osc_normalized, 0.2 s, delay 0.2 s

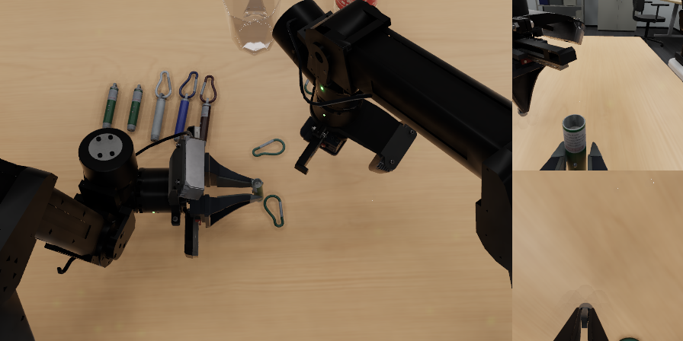R 348 -66 39, 0 0 -100, -82 58 0, 3. L 265 40 74, 0 -100 -9, -100 0 0, 12. Camera 0 2 864, 35 4 -94, -2 -100 -5

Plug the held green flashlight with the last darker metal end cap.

[-0.189, 0.229, 0.204, 0.117, -0.053, 0.365, 1.00, 0.000, 0.000, 0.000, 0.000, 0.000, 0.000, 1.00]
